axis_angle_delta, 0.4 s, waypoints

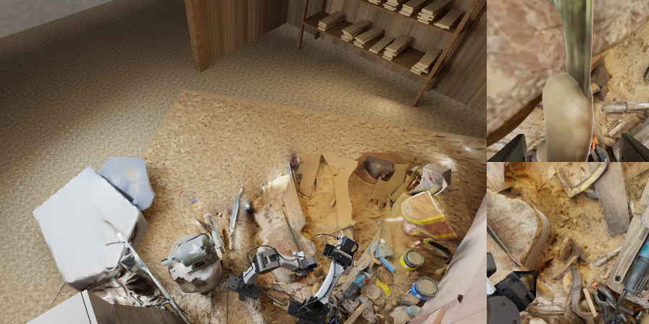R 275 -240 329, 47 -1 -88, -1 -100 0, 98. L 244 -135 32, 35 -29 -89, 51 -74 44, 56. Camera -429 22 1846, 57 23 -79, 37 -93 0

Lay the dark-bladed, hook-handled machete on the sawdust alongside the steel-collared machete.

right position: 0.0 0.0 0.0
left position: 0.5 -0.5 -1.8; rotation: -0.23 -0.13 0.96 1.0; gripper: 5.6
